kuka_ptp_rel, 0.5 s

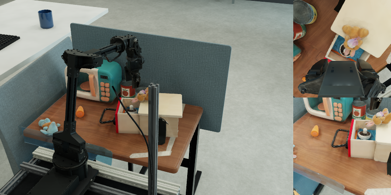R joints -6 15 -8 1 80 36, 362 -33 176, 1 1 -100, -67 -74 -1, 56. Camera -632 -507 763, 79 33 -51, 39 -92 0

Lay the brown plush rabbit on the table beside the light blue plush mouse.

PTP_REL {A1 -2.88, A2 3.04, A3 -2.60, A4 -0.08, A5 -0.90, A6 0.05}
